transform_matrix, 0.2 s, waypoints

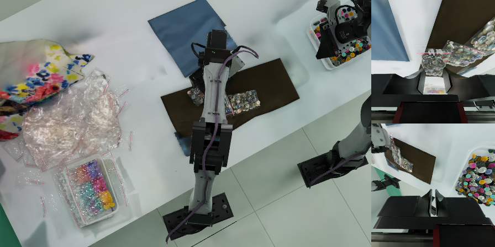R 326 -282 132, 19 52 -84, 25 -85 -47, 8. L 361 79 35, -5 4 -100, -95 -32 3, 46. Camera 126 217 1365, 12 -4 -99, -36 -93 0
right matrix: 0.951 0.245 0.187 0.326 0.117 -0.849 0.515 -0.282 0.285 -0.468 -0.836 0.132; gripper: 0.008
left matrix: 0.320 -0.946 -0.048 0.361 -0.946 -0.321 0.036 0.079 -0.049 0.034 -0.998 0.035; gripper: 0.046

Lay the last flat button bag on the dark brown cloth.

right matrix: 0.966 0.032 0.256 0.328 -0.133 -0.789 0.600 -0.304 0.221 -0.614 -0.758 0.147; gripper: 0.000
left matrix: 0.177 -0.984 -0.008 0.353 -0.984 -0.177 0.009 0.028 -0.010 0.007 -1.000 0.055; gripper: 0.002
